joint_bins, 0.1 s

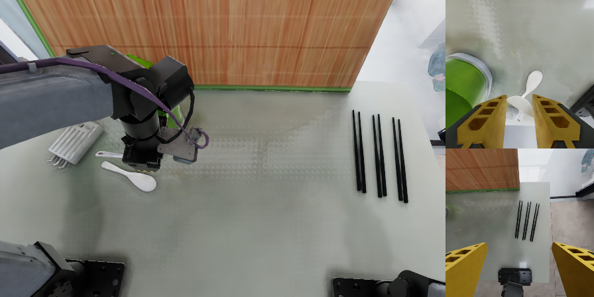R joints -13 78 97 -83 -7 -11, 277 -351 312, 45 2 -89, 0 -100 -3, 93. L joints -34 98 71 -67 -10 56, 252 175 98, 3 19 -98, -100 0 -3, 33. Camera 61 -4 543, 43 5 -90, 6 -100 -3

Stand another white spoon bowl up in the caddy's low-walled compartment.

128 128 128 128 128 128 255 129 121 131 127 129 120 44
